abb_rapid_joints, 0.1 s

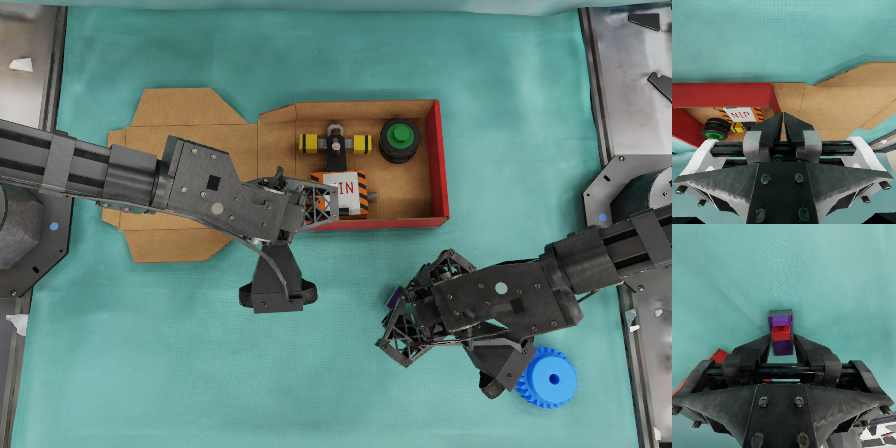R joints 19 17 25 1 47 -123, -120 -113 26, -1 2 -100, -79 62 2, 36. L joints -6 19 16 21 60 70, 28 71 59, 31 2 -95, -5 100 1, 0. Camera -140 10 680, 21 -2 -98, -1 -100 2
T_ROB_R: MoveAbsJ [19.0,17.4,24.6,0.7,46.8,-123.0], vmax, fine, tool0;
T_ROB_R: g_MoveTo 36.1;
T_ROB_L: MoveAbsJ [-5.9,19.0,15.7,21.0,59.6,70.5], vmax, fine, tool0;
T_ROB_L: g_MoveTo 0.0;

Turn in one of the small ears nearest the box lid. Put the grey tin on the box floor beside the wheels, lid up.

T_ROB_R: MoveAbsJ [19.1,17.2,25.3,0.7,46.5,-123.0], vmax, fine, tool0;
T_ROB_R: g_MoveTo 24.5;
T_ROB_L: MoveAbsJ [-6.0,16.9,14.8,20.3,61.7,71.7], vmax, fine, tool0;
